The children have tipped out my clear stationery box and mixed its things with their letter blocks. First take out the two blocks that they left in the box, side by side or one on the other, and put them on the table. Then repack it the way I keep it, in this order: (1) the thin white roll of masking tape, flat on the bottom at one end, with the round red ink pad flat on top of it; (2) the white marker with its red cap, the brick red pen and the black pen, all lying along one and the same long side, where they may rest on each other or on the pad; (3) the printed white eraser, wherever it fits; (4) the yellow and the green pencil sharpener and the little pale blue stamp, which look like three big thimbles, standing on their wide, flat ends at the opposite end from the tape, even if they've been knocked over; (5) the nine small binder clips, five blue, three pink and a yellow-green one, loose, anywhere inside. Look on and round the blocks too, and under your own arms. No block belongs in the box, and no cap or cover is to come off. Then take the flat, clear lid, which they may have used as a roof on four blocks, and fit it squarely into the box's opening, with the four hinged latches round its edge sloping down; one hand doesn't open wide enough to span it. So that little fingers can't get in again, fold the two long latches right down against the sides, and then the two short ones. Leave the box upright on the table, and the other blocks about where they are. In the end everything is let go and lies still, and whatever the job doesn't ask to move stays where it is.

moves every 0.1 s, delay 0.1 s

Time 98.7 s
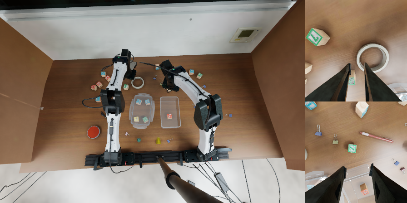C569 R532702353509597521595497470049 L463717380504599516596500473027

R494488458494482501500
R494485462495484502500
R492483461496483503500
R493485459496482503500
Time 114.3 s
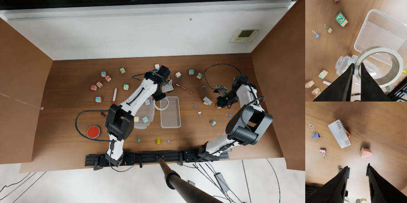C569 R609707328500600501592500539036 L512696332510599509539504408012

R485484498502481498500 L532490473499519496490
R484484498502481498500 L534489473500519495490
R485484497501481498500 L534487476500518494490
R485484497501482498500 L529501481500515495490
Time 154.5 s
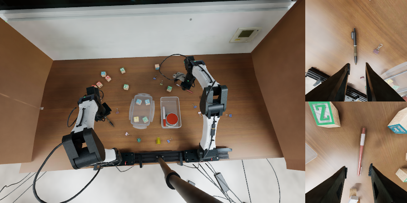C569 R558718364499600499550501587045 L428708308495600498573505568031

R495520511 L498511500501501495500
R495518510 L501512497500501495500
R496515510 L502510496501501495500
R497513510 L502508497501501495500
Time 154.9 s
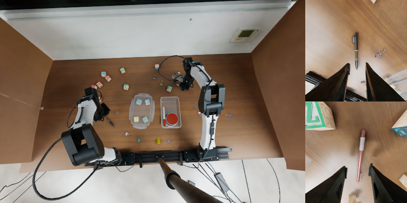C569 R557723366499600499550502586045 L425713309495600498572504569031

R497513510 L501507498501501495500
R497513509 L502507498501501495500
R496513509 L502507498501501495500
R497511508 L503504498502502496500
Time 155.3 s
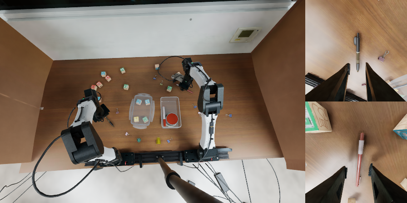C569 R557725367499600499550501586045 L424716308496600497572505570031

R497509507 L504502499502502496500
R498507507 L505500499502502496500
R498507507 L504499500502501496500
R498507507 L504499500502501496500
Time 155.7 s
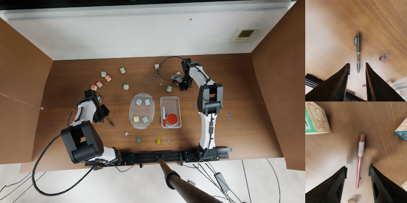C569 R556726367499600499550501586045 L424716308496600497572505569031

R498507507 L504499500502501496500
R499506504 L504498500502501496500
R500504502 L503498501502501497500
R500501502 L502498501
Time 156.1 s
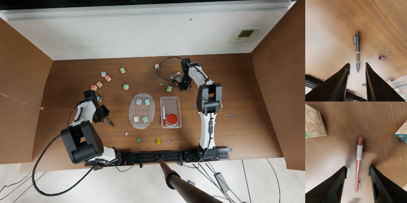C569 R556727368499600499551501586045 L425717308499600498572502569031

L501498501
L500497501
L499497501
L499497501
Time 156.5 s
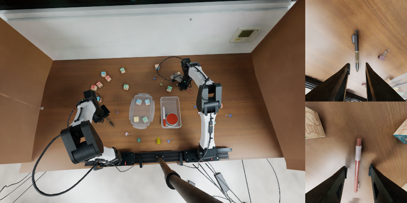C569 R556727369499600500551500586045 L425717308501600498573500569031

L499498501
hold
hold
hold
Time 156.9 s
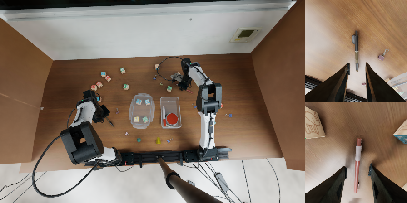C569 R556727369499600500551500586045 L425716308501600499573500569031

R500500500500500500460
R500500500500500500460
R500485499500500500477
R501470498500500501491
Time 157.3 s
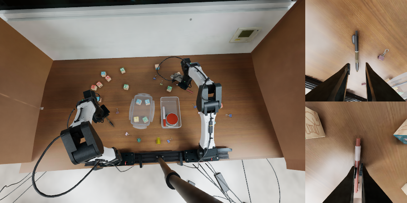C569 R556727369499600500551500586009 L425716308501600499573500569031

R500470499501500501491
R500460502503500501491
R500450502504500501491
R500439505506500501491
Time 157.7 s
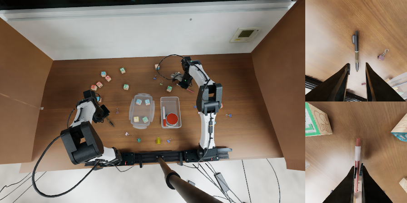C569 R556721367500600495551504586009 L425716308501600499573500569031

R500446506508500501492
R495445499508504502491
R490446488506508502492
R487446485505510503492
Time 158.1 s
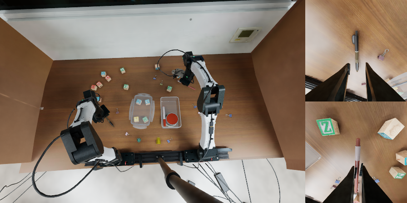C569 R555710366500600498553502585009 L425716308501600499573500569031

R482456477505515504492
R479470469504519504492
R482482469501518504492
R479487465499520505491
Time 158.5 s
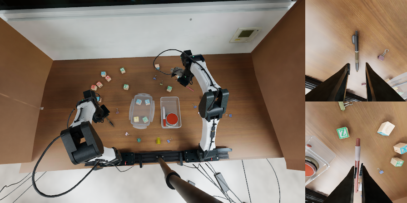C569 R550702361499600502563499578009 L425716308501600499573500569031

R478490463499522506491
R481489466499520505491
R479486465499521506491
R478488463499522506491
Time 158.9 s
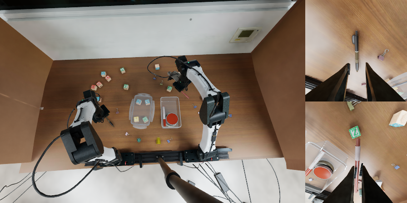C569 R544702352497600501575501566009 L425716308501600499573500569031

R482489466499520506492
R480489465499521506491
R479490462498523506491
R482491465498520505491
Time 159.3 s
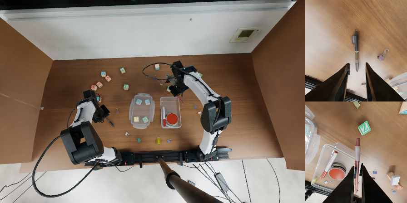C569 R536701341494600501587504548009 L425716308501600499573500569031

R480491464498521506492
R480491462497523506492
R483492465497520505492
R481492464497521505491
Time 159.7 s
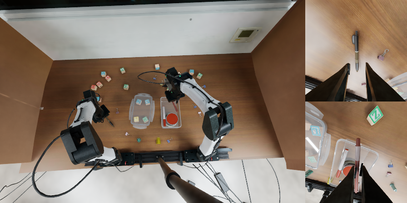C569 R530701332492600500594507534009 L425716308501600499573500569031

R480494462497523505491
R484495465497521505492
R487507471497518505491
R491520475497517504491
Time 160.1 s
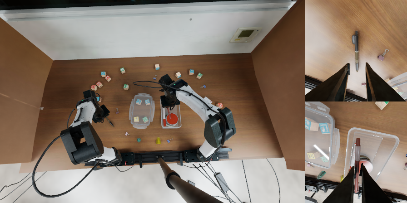C569 R523701323489599501598511517009 L425716308501600499573500569031

R493528474496514503491
R498518478496510502491
R501515485497507501491 L500509500
R502516490498504501492 L501517500
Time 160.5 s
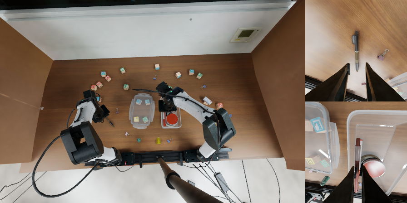C569 R520709318487599501599513505009 L425716309500600500573500569031

R502519490498502501492 L503523495
R504520488497501500492 L505525490495500499500
R504519488496501499492 L506524490494500498500
R505517488496500499491 L506522490495499498500
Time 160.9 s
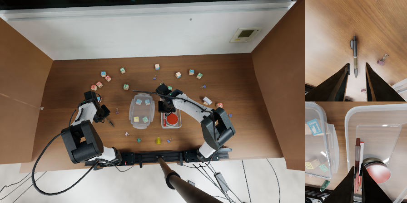C569 R519714318486599503599514502009 L424721310499600504573498569031

R504515489496500499492 L505520490495499498500
R505514489496500499492 L505519490495499498500
R504514489497500500492 L505519491495500498500
R504514489497500500492 L505519491495500498500
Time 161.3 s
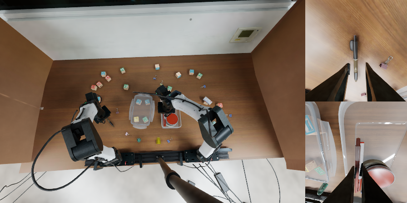C569 R519717318486599503599514502009 L425724310499600504572498569031

R505512489496500499492 L505517490495500498500
R505509489496500499492 L505514490495500498500
R505506489497500500492 L505512491495500498500
R504505490 L505511492495500498500
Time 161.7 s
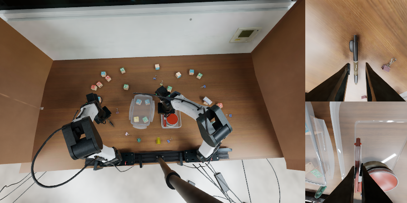C569 R519719318486599502599514502009 L425725310499600503572498569031

R505504489497500500492 L505511492495500498500
R505503490497500500492 L504508493496500499500
R504503491 L503504496
R505502493 L501501498
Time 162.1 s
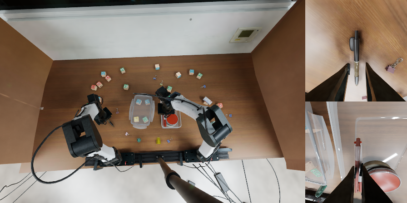C569 R519720317485599500599515502009 L426728308500600500572500570031

R505502494
R504502496
R504502498
R503501499
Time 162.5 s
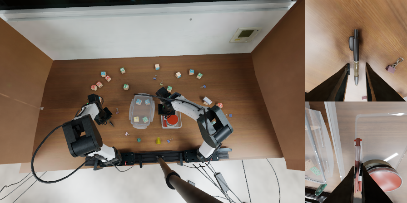C569 R519720316484599500599516502009 L426728308500600500572500570031

R503501499
R502501500500500499514 L500500499500500500475
R502501500500500499506 L500500499500500500475
L500500499500500500489
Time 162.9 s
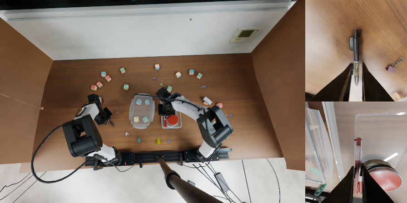C569 R520720315485599498599515502015 L426728308500600500572500570014

R496497506
R496496507
R496496506
R496496506
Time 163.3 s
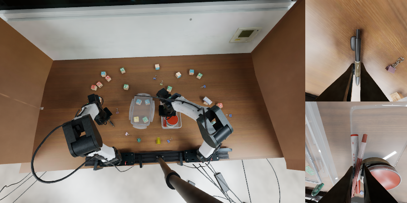C569 R521721314486599497599514501016 L426728308501600499572500570011

R499494507503500500500 L499485503
R501491506504500499500 L498471505502500501490
R501490506503500499500 L495466511504500502490
R502486505504500500500 L495456521509501504490
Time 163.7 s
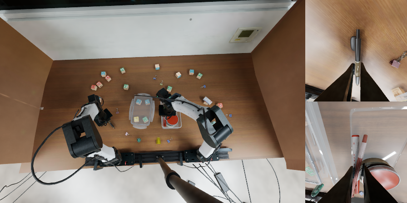C569 R521721314488599498599512501016 L427724304503600494572502570011

R501482505505500501500 L498450520508502504490
R501479505506500501500 L502446516507502504490
R500474504506500503500 L513454518508504505490
R499471504507500504500 L524464518508505506490
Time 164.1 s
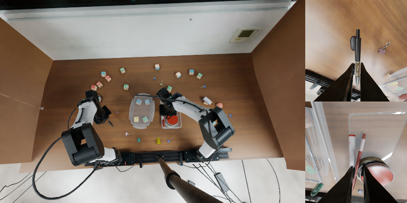C569 R522718315489599501599511502016 L429713305501600495574502567011

R497469504507500505500 L532471515507506505490
R497468503508500506500 L534479512506505505490
R496467503508500506500 L535484511506505505490
R497466502508500507500 L537488509505505505490
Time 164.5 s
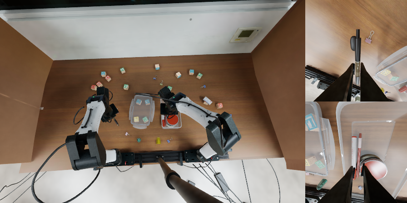C569 R522710315485599507599514502016 L441708307497600496581504559011

R497475501506500505500 L524490506504502503490
R501475504504498504500 L525488508504502503490
R507473507503497502500 L529486511505503503490
R508466512504495503500 L539484515506505503490
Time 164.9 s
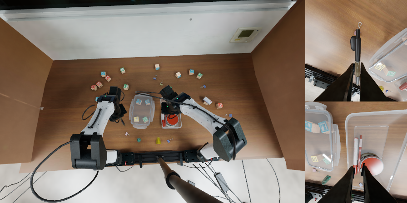C569 R523704315483598510599516503016 L452707306494600496585507553011

R505468514506496504500 L528485517507502502490
R515478513505492503539 L528488515505502503490
R527488511502489500539 L533490512504503503490
R537493512501487498520 L541490513504506503490
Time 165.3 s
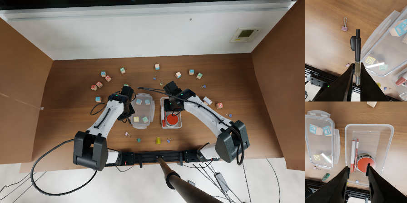C569 R530699319485598511599515507053 L465705308491600498589509545011

R524492509502488500500 L529491512504503502490
R522491510503486501500 L529491512504502502490
R527491512503485500500 L534490512503503503490
R535491516503484499500 L543490513504506503490
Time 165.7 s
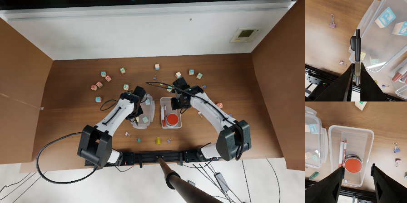C569 R539699322488599509598511516054 L474705308488599498591512539011

R523491513504487501500 L531491512504503501490
R522493513503485500500 L530491511504503501490
R527496512502485499500 L534490511503504502490
R535497515501484498500 L544491512503506502490
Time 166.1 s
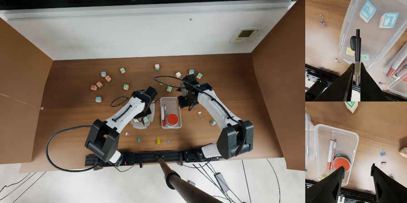C569 R550698326489599509596508526054 L485704309485599499593515532011

R526499511501487498500 L534492510503504501490
R526500511500485498500 L533492510503504501490
R530500512500485498500 L537491510503505501490
R538501515500484497500 L545492511503507501490
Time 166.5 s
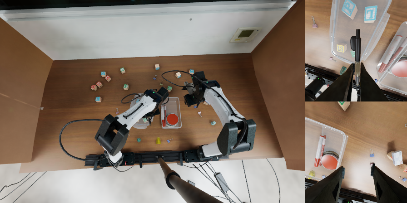C569 R560698329491599508593505537054 L496703309482598499595518525011

R527500511500487498500 L534493509503505500490
R527500511500486498500 L533493509503504501490
R531500512500485498500 L537492509502505501490
R539501514500484497500 L546493511503507501490
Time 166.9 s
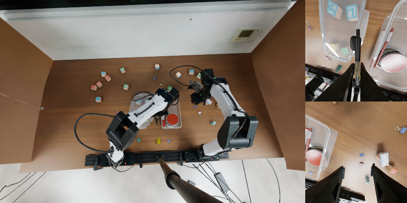C569 R570699332494600506589503546054 L507703309479598499596521518011

R528500510500487498500 L534496507503505500490
R527501510499486498500 L529505507502504501490
R531501512499486498500 L527512508501504502490
R537503514499485497500 L530519510501504502490
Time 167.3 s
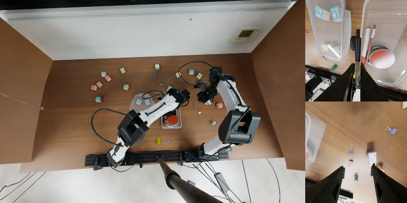C569 R582700336497600504582500557054 L519705311476597500597524510011

R529502509499488498500 L523515506501504501490
R519507506499489499500 L511514504501502500490
R513511504499491500500 L502512506
R512514504499493500500 L498515505501500500490
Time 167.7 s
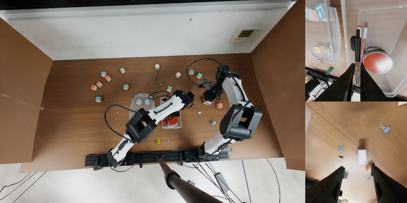C569 R590702338499600502577499564054 L523711310474596499596526507011

R512513504499495500500 L494516501
R509512502499496501500 L495514503
R507510502499496501500 L495513503500500502490
R506509501500497501500 L495511504
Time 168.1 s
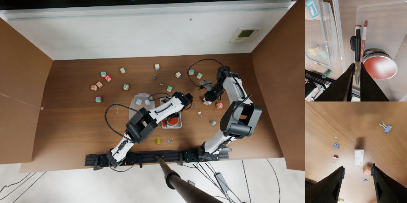C569 R593706339500600501573499568054 L522716309473596498596527507011

R506509501 L496511505
R506510500499498501500 L495513504
R505512497498498502500 L494513504
R504511498498498502500 L495510505
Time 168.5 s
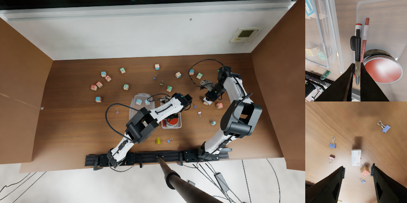C569 R595707340501600502572498570054 L521718309473596499596527507011

R502508497 L496507505
R500507497 L497505505
R500506497 L497504505
R500506497 L498504505
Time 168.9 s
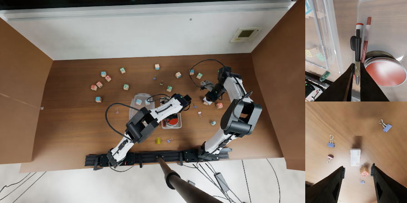C569 R596708340501600501571498570054 L521719309472596498596528507011

R500506497 L498504505
R499506497 L498503504
R498505497 L498502503
R498503498 L499501502
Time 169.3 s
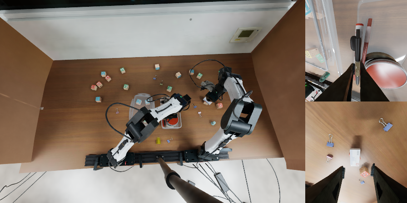C569 R596709340501600501571499570054 L520720310472596498596528507011

R499501499 L499501502
hold
hold
hold
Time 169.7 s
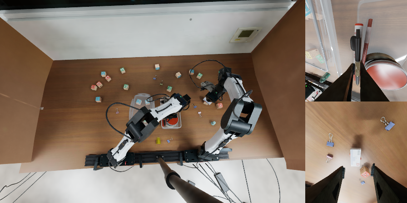C569 R596709340501600500571499571054 L520720310472596498596528507011

hold
hold
hold
hold
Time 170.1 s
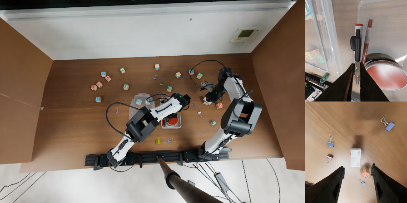C569 R596709340500600501571500571054 L520720310472596499596528507011

L501499500499500500514
L501499500499500500506
L503496500500500498500
L507493500500499496500
L510486499501499494500
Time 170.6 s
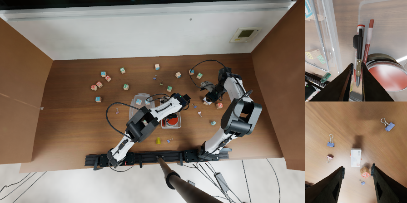C569 R596709340500600501571500571054 L520720310471596499596529506017

L513480500501499491500
L512469499502499490500
L512458499504499488500
L512445500505499487500
L511437499505499488500
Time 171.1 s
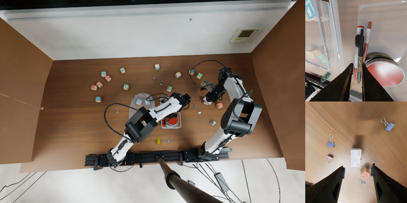C569 R596709340500600501571500571054 L520715311475597501597525507017

L511446499503500490500
L501459490504500490533
L488469479504500491533
L477473468504500492517
